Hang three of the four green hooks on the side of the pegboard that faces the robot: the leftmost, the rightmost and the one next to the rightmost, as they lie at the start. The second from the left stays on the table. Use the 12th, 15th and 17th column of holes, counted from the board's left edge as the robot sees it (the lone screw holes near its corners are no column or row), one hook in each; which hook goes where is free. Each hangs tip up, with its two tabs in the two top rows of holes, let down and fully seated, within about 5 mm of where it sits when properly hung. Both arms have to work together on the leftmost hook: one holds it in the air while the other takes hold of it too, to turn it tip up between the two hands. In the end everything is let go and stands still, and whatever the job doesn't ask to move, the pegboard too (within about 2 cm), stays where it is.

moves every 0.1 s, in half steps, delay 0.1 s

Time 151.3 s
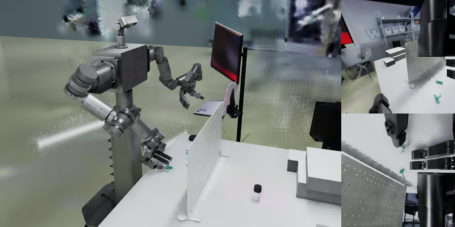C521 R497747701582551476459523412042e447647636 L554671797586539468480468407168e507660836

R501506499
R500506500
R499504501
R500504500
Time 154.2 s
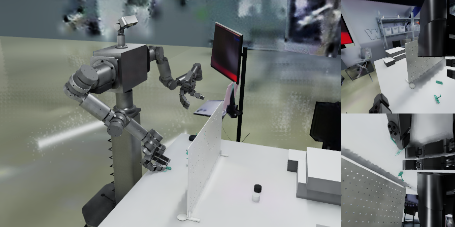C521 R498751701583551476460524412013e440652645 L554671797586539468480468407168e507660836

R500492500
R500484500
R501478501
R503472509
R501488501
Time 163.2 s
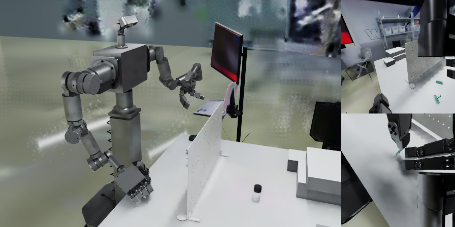C521 R475748630539581543508450586014e387665646 L554671797586539468480468407168e507660836

R500502500
R500504500
R500504500
R501504501
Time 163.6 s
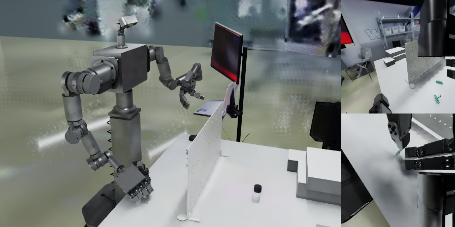C521 R475749630538582544508450586014e387665646 L554671797586539468480468407168e507660836

R501506501
R501506501
R500500500
R500500500
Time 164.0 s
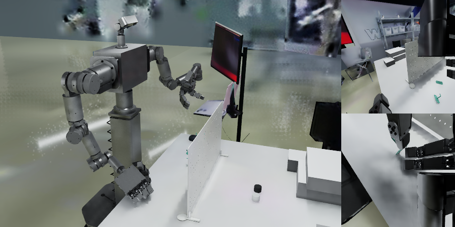C521 R475749630539581543507450586013e388665646 L554671797586539468480468407168e507660836

hold
hold
hold
hold
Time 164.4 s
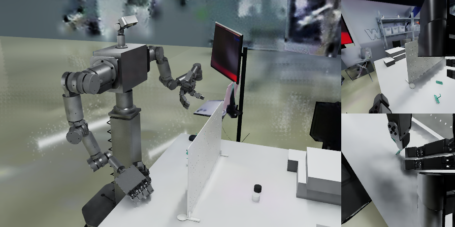C521 R475749630539581543507450587014e388665646 L554671797586539468480468407168e507660836

R500498489500500500522
R501494477500500500522
R499494473500500500509
R500494470
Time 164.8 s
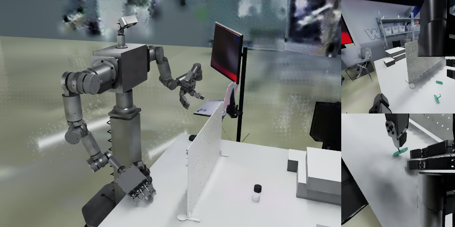C521 R476748627540581544507450586035e386665645 L554671797586539468480468407168e507660836

R499494476
R504496477
R509496475
R511496473
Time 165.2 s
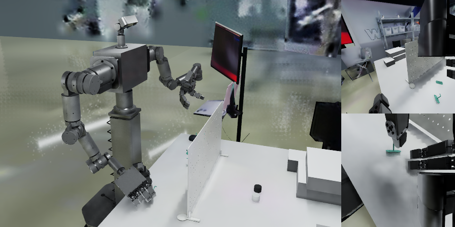C521 R477747622539581544507450586035e384665643 L554671797586539468480468407168e507660836

R511496473
R508498482
R504482493496490498500
R501468499492478497500
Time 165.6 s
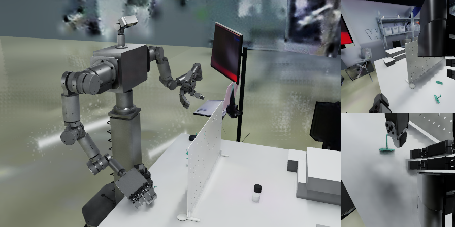C521 R479745618538581544505450587035e382666639 L554671797586539468480468407168e507660836

R500472497489472497500
R499484501487468498500
R500486503486466497500
R500486503486466497500
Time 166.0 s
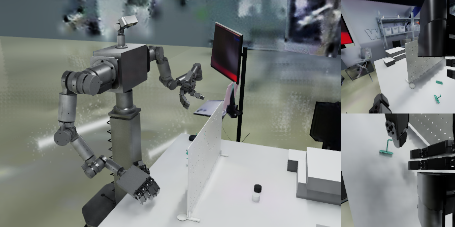C521 R478741619530584544483459590035e376665630 L554671797586539468480468407168e507660836

R503488503486466497500
R504488504487466495500
R504488504487468495500e494494453
R504488504486468497500e497494456
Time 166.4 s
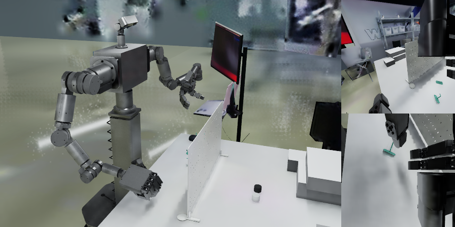C521 R479738621521588543459468585035e374664618 L554671797586539468480468407168e507660836

R503490509486466497500
R505490506486466497500
R505492509486466497500
R507490510487468495500
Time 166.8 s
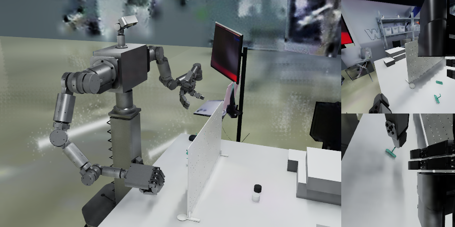C521 R480736623514591539441476577035e374663608 L554671797586539468480468407168e507660836

R507492510486468497500
R508492512486466497500
R509492513487468495500
R508494514487468495500
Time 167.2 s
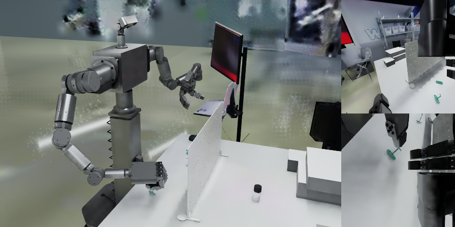C521 R482734626507594533421485560035e380662597 L554671797586539468480468407168e507660836

R508494514489468497500
R509494513489470497500
R508496509492480497500
R507502507486482505500e512492481
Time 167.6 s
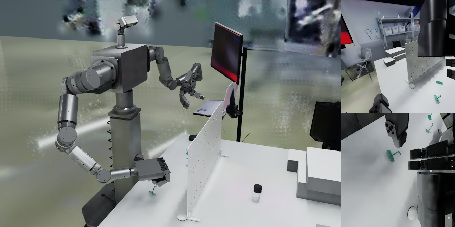C521 R483733630503596527410491543035e385660590 L554671797586539468480468407168e507660836

R504506510481480512500
R505498506487488507500
R507498504487488507500
R504502507486484511500
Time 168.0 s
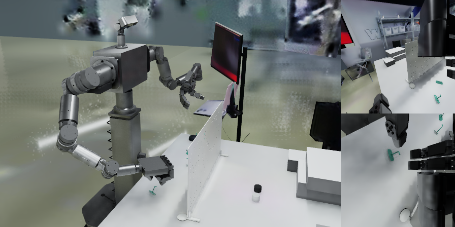C521 R483734632492598516407487533035e389658586 L554671797586539468480468407168e507660836

R505500506487484507500
R507502504487486507500
R504504507487486509500e522492488
R504502507487486507500e519494491
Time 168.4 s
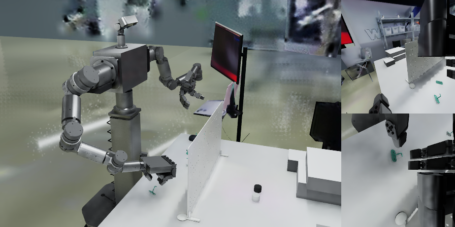C521 R483735634485599507404484525035e393655581 L554671797586539468480468407168e507660836

R507500504489490502500
R504500504491490505500
R503500503491490505500
R506500503491490503500e522492491
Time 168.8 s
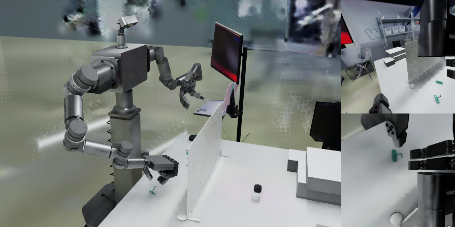C521 R484735635480598497403481518035e399653578 L554671797586539468480468407168e507660836

R503502503493492504500e511502500
R503502503493494504500
R504500504493492504500
R503500503496494501500
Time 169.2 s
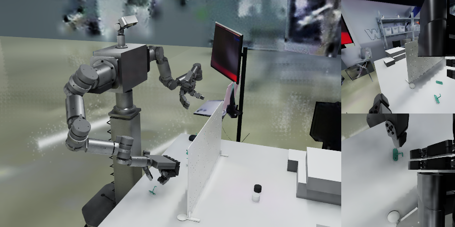C521 R484736635476597491404478514035e402653577 L554671797586539468480468407168e507660836

R503500503494494500500
R501502504496494504500
R504502504493492504500
R503502503493492504500
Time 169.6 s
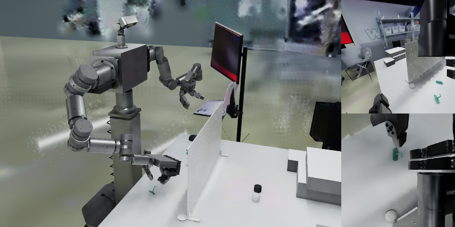C521 R485736636475596486403476511035e403654578 L554671797586539468480468407168e507660836

R501500504493494504500
R501500504493494504500e499518523
R501502504494492503500e496520525
R501502504
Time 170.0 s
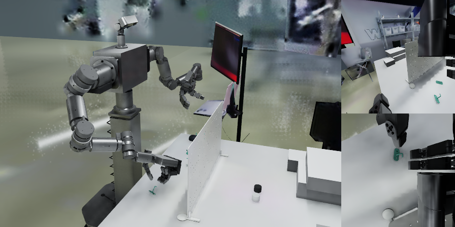C521 R484737637472594480404473506035e404656581 L554671797586539468480468407168e507660836

hold
hold
hold
R501512499499496499500
R503522497499492499500
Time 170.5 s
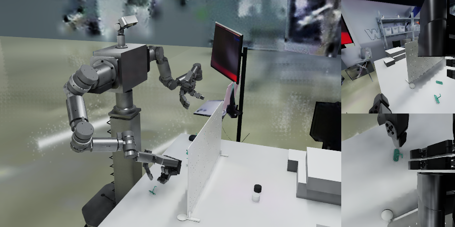C521 R485737637473594480404473505035e405657583 L554671797586539468480468407168e507660836

R501520499499492501500
R501518499499494501500e500520530
R501516499500494500500e493524537
R499516501500496500500
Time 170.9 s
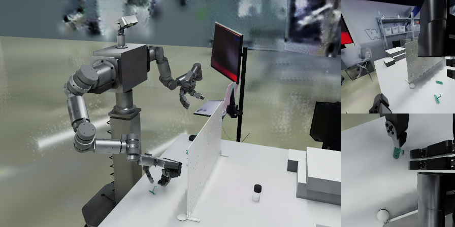C521 R485741636475594476403474499035e407659585 L554671797586539468480468407168e507660836

R499516501500494500500
R500512500500494500500
R499512499e501512524
R499510499500496500500e498514527
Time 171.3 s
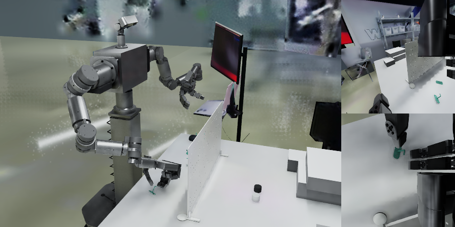C521 R485744636476594475403474496036e408660588 L554671797586539468480468407168e507660836

R496510501
R500508500
R499506499500498500500
R499506499
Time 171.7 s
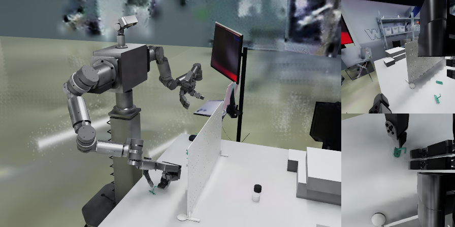C521 R484746636476594474404474494036e408662591 L554671797586539468480468407168e507660836

R499506499
R499506499
R499506499e495506513
R497504500e495506513
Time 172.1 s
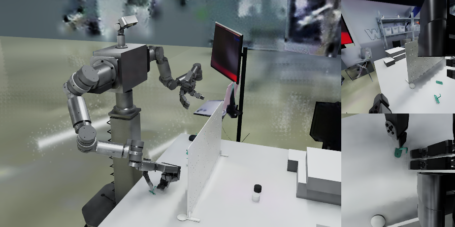C521 R484747636477594474404474493036e408662592 L554671797586539468480468407168e507660836

R496504501
R499504499
R499506499
R499506499
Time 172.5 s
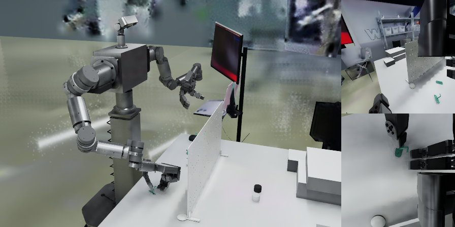C521 R484748635477594474404474493036e408663593 L554671797586539468480468407168e507660836

R499504499
R499504499
R499504499499498501500
R497504500
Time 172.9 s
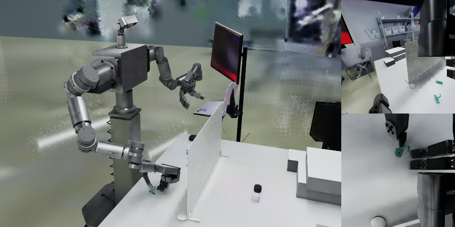C521 R484749635477594474404474493036e408663593 L554671797586539468480468407168e507660836

R499504501
hold
hold
hold
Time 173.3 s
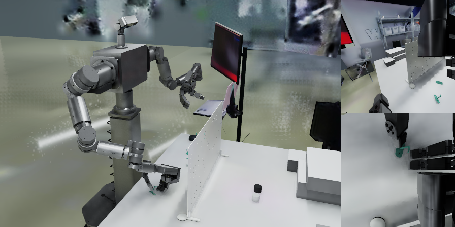C521 R484749635476594474404474493036e409663594 L554671797586539468480468407168e507660836

hold
R497502500
R497502500
R496502501
R499502501500500500486
R499500501500500500486
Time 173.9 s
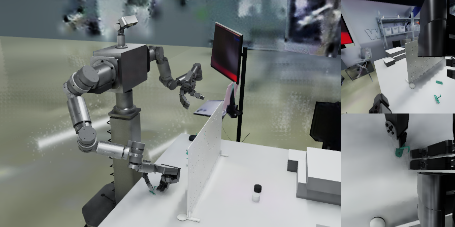C521 R484749635477594474404474493031e408663594 L554671797586539468480468407168e507660836

R500498500500500500495
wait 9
R499502501
R497502503
hold
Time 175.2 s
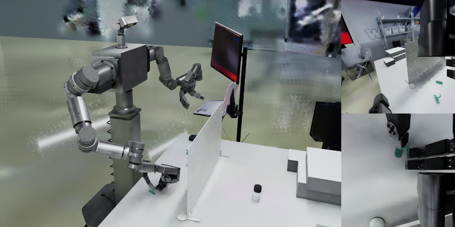C521 R484749636477594474404474493023e408663594 L554671797586539468480468407168e507660836

hold
hold
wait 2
R500502500499500499490
R499502499499500499490
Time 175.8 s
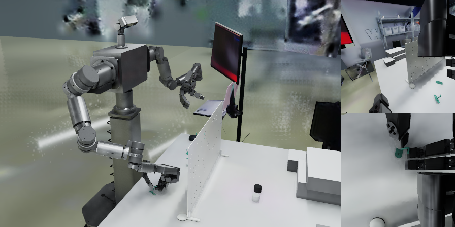C521 R483750636477594474404474493017e408663594 L554671797586539468480468407168e507660836

hold
hold
hold
hold
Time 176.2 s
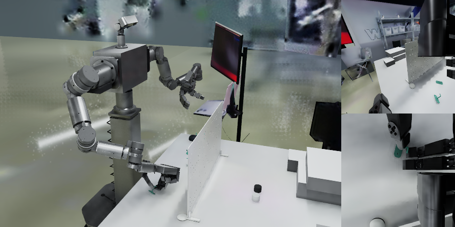C521 R483750636477594474404474493013e407663594 L554671797586539468480468407168e507660836

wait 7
R500490500
R500480500
R500476500
R500476500
R500488500
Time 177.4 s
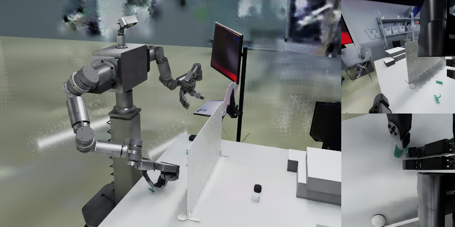C521 R483745636477594473404474492013e406663592 L554671797586539468480468407168e507660836

hold
hold
hold
R503474500496494487500
R506448503492486474500
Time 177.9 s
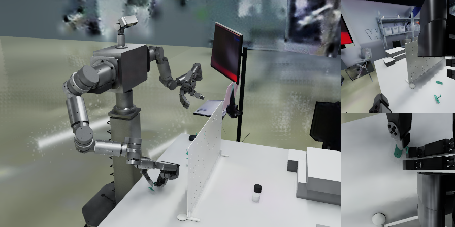C521 R483743636481594472403478491013e404662591 L554671797586539468480468407168e507660836

R507440507490484471500
R510440507487484471500
R515440510488484470500
R521440513488484470500e479500504
